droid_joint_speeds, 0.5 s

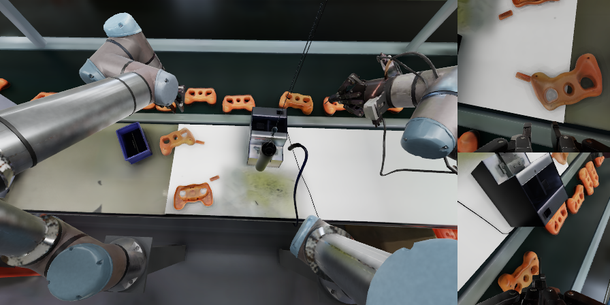R joints 58 -101 128 -127 -49 17, 505 -308 229, 47 47 -74, 53 52 67, 2. L joints 68 -77 107 -120 -104 -28, 521 216 131, -8 -23 -97, -13 97 -22, 26. Camera 78 -3 757, 40 3 -92, 4 -100 -2

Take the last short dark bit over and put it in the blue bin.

[0.00, 0.00, 0.00, 0.00, 0.00, 0.00, 1.00, -0.26, 0.34, -0.59, 0.24, -0.35, 0.29, 0.70]
